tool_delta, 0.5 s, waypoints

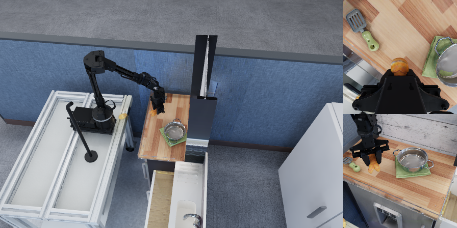R -62 955 783, 1 100 0, 61 -1 -80, 20. Camera 1028, 0 78 62, 100 0 0

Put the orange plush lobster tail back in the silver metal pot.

R507588502501500466480
